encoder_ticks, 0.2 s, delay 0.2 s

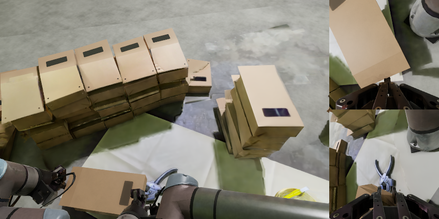R joints 152 -119 146 -117 -123 -21, 124 -9 135, 49 -24 -84, -86 4 -51, 30. L joints 76 -136 152 -119 -99 -57, 241 259 113, 17 -19 -97, -66 70 -26, 1. Camera -46 -39 871, 57 -12 -81, -20 -98 0
3782,693,3712,714,646,1812,30,2917,502,3781,699,926,1401,1

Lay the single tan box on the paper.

3741,688,3725,627,670,1657,30,2990,458,3782,753,924,1379,0
